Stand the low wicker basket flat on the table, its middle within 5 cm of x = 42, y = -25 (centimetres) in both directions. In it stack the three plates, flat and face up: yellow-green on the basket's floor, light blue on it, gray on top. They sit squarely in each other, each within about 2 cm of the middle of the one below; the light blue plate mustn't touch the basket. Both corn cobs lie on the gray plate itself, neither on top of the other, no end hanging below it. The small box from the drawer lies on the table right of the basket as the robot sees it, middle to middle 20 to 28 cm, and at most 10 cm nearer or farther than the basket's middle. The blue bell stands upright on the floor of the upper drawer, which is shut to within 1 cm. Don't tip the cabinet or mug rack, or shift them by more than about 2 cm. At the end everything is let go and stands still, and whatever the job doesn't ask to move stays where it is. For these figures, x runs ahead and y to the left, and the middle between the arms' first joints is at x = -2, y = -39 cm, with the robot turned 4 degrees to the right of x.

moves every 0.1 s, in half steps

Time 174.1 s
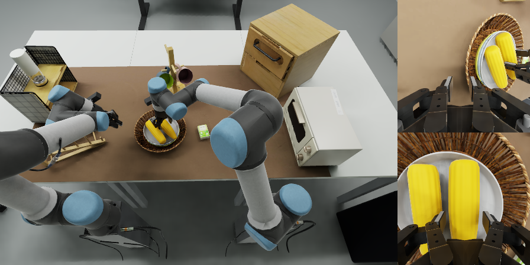C559 R457739406500600500578500562055 L401726398555584506583445509026

R500508498
R502506500
R502504500
hold
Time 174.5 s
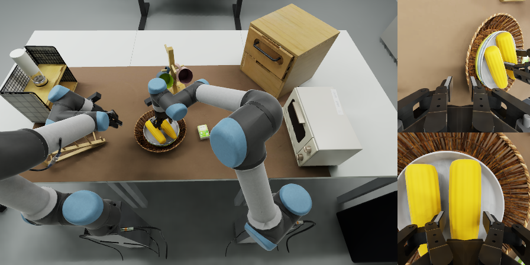C559 R457740406500600500578500562056 L401726398555584506583445509026

hold
hold
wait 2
R500486500
R500474500
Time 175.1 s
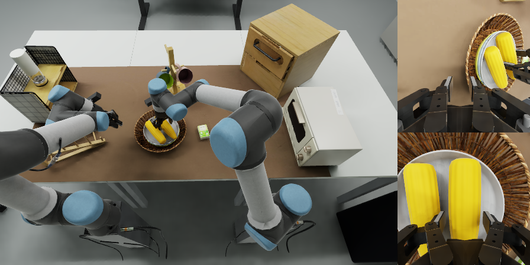C559 R457740406500600500579500562056 L401726398555584506583445509026

R500462500
R498452502
R498444502
R496442504
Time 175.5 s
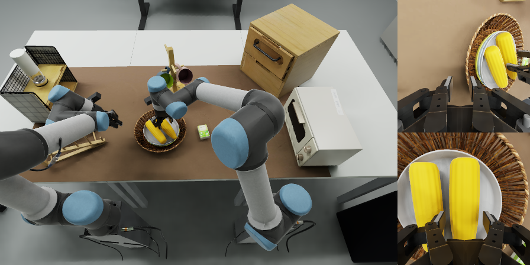C559 R457737405501600499579500562056 L401726398555584506583445509026

R496440504502500502512
R496438504502500502512
R496438504502500502512
R496436504502500502512
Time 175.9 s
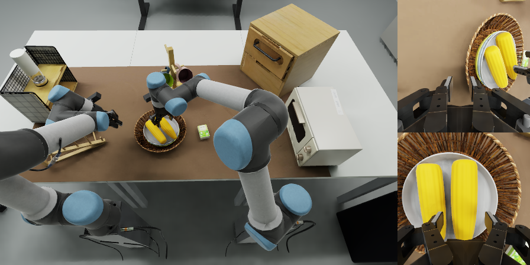C559 R457731405501600499579500562065 L401726398555584506583445509026

R496436504502500502506
R496444504
R496444504
R496444504
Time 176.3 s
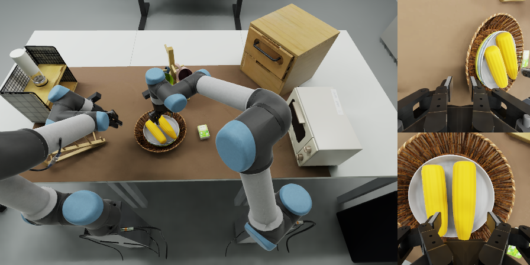C559 R457726405501600499579500562068 L401726398555584506583445509026

R496440504
R496438504
R496436504
R496444504
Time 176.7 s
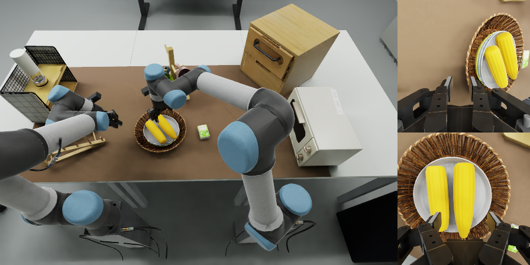C559 R457720405501600499579500562068 L401726398555584506583445509026

R496456504
R496468504
R496476504
R496482504
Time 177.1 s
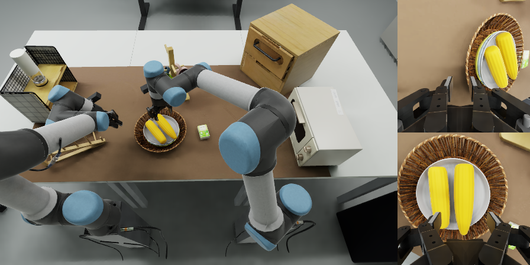C559 R457717405500600499579500562068 L401726398555584506583445509026

R498484502
R498490502
R498494500
hold
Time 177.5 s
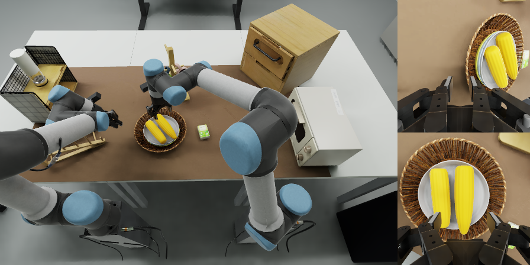C559 R457715406500600500579500562068 L401726398555584506583445509026

hold
hold
hold
hold
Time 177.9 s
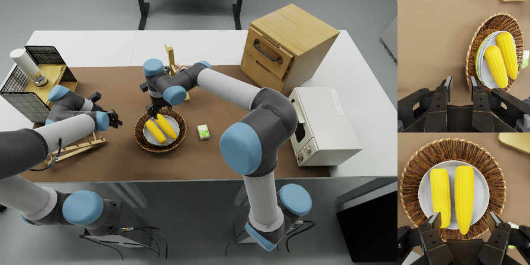C559 R457715406500600500579500562068 L401726398555584506583445509026

hold
hold
hold
hold
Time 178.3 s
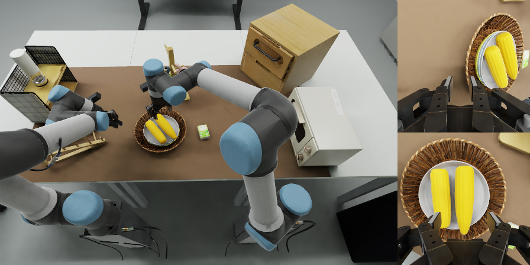C559 R457715406499600500579500562068 L401726398555584506583445509026

R502504500
R502504500
R502504500
R502504500
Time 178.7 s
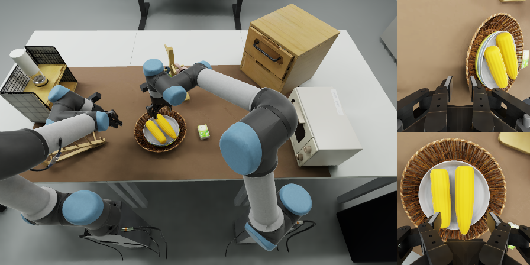C559 R457715406499600500579500562068 L401726398555584506583445509026

done
